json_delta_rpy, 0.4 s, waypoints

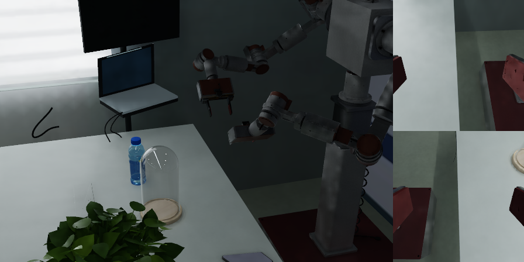R 549 -157 260, 0 76 -64, 100 0 0, 84. L 546 124 264, 0 -77 -64, -100 0 -1, 84. Base. Camera 1130 1711 1128, -22 -87 -44, -97 25 0

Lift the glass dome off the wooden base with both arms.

{"right": {"position": {"x": 0.3, "y": -0.1, "z": 0.0}, "rotation": {"roll": 0.0, "pitch": -0.1, "yaw": -0.1}}, "left": {"rotation": {"roll": -0.1, "pitch": 0.0, "yaw": 0.0}}, "base": {"forward": 18.2, "left": 9.1, "turn_left": 0.0}}
